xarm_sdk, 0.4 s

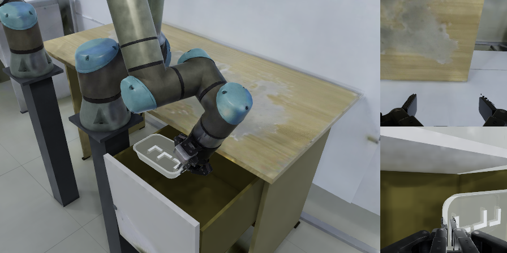R 38 -521 -42, 0 45 -89, 0 89 45, 6. L 372 297 423, 49 2 -87, -3 100 0, 88. Camera -457 -972 578, 61 53 -58, 67 -74 3
right.set_servo_cartesian([38.5, -520.6, -41.7, 153.2, 0.0, 180.0])
right.set_gripper_position(63)
left.set_servo_cartesian([372.5, 297.0, 423.2, 179.7, 29.3, -178.6])
left.set_gripper_position(850)

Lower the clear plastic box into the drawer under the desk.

right.set_servo_cartesian([50.4, -500.9, -151.6, 153.0, 0.0, 180.0])
right.set_gripper_position(61)
